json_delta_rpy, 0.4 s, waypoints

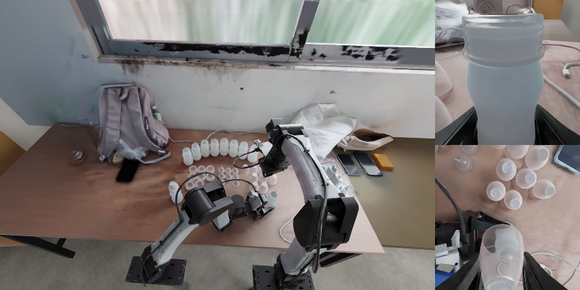R 324 -183 198, 11 2 -99, 44 -90 3, 39. L 274 -210 35, 34 -94 -9, -94 -34 0, 50. Camera -87 -3 799, 67 4 -74, 6 -100 0

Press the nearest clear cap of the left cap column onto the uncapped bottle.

{"right": {"position": {"x": -40.9, "y": -31.4, "z": -3.2}, "rotation": {"roll": -0.2, "pitch": 2.8, "yaw": -6.4}, "grip": 0.35}, "left": {"position": {"x": 0.2, "y": 0.1, "z": -0.3}, "rotation": {"roll": 0.0, "pitch": 0.2, "yaw": -0.3}, "grip": 0.08}}
